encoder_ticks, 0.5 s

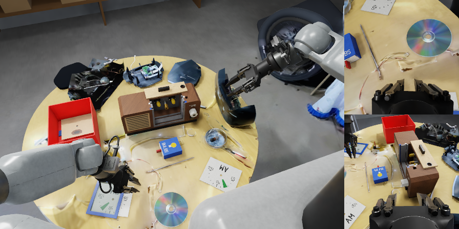R joints -13 23 -19 90 33 -26 -65, 527 -214 225, 22 66 -72, 96 -29 3, 47. L joints -38 -37 114 -99 -23 -8 34, 355 198 29, -9 -44 -89, -89 44 -12, 24. Camera -6 195 891, 58 -20 -79, -33 -94 0
1904,2314,1837,3069,2429,1753,1313,47,1611,1631,3340,917,1789,1963,2430,24

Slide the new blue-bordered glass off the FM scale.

1904,2314,1837,3069,2429,1753,1313,46,1527,1645,3406,910,1803,1979,2526,23
